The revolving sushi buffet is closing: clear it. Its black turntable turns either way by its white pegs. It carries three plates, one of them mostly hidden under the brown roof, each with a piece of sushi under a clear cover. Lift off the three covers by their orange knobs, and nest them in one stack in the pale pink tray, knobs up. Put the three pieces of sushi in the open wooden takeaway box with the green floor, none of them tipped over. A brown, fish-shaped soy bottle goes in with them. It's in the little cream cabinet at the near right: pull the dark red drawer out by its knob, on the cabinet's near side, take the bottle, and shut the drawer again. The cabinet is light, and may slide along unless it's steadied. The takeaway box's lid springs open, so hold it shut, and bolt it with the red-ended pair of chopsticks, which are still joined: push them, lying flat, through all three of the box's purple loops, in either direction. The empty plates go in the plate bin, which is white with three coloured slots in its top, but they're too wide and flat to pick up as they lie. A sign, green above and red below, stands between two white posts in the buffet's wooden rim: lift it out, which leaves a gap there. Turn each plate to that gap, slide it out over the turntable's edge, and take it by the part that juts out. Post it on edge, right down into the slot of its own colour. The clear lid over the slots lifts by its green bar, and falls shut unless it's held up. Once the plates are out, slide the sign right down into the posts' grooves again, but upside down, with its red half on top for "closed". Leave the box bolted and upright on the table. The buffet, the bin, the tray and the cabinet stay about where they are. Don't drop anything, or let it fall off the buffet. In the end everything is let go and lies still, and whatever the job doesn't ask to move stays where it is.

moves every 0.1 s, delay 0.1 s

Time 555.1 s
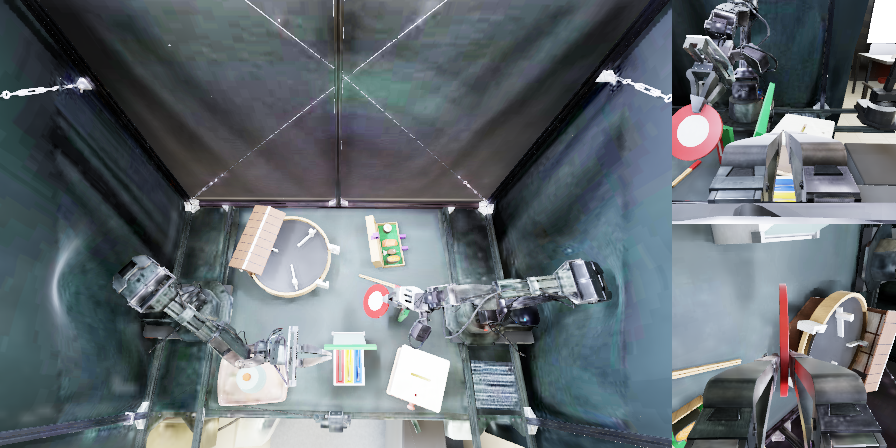C565 R534759306433574508574567496005 L493744271600507501499500600000

R505495461504491482496 L499503504
R503496459506490482496 L499504503
R502497458507491482496 L499504504
R502497458508491483496 L500503503
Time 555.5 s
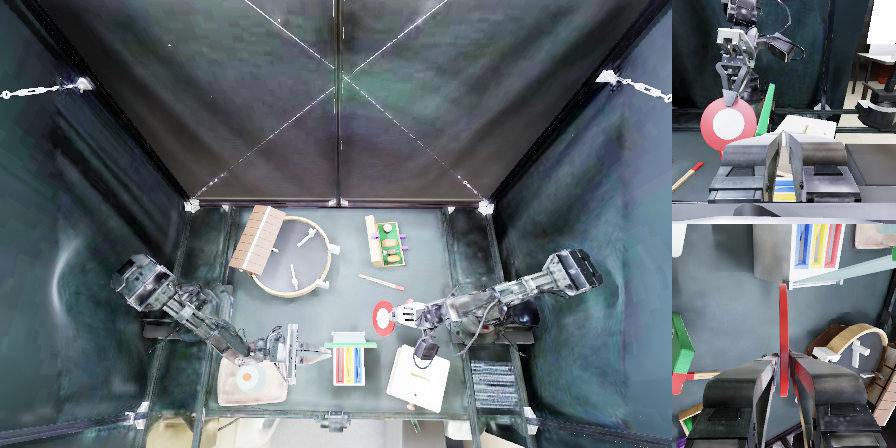C565 R536757292449586505586551508005 L493745271600508500500500600000

R501497459509492484496 L500502502
R501497459510493484496
R501497459511494485496
R500497460511495485496
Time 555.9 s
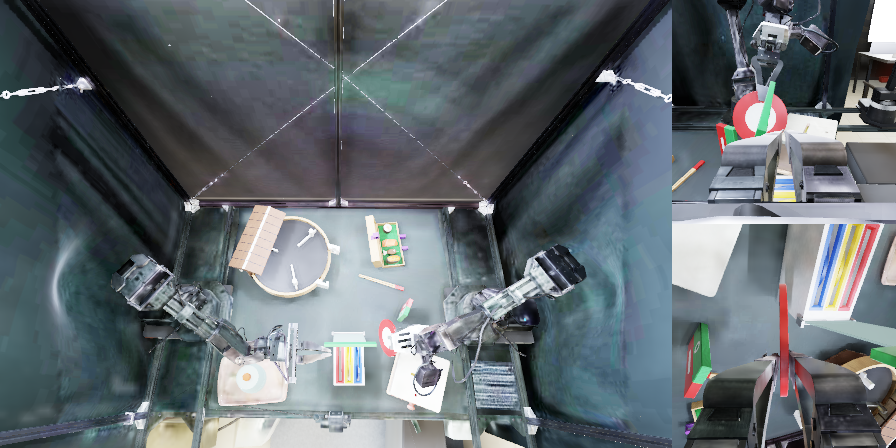C565 R538755277466593512593531520005 L493745272600508500500500600000

R492497466512499486496
R485497471512503487496
R474498478511507489496
R467497482510508491496
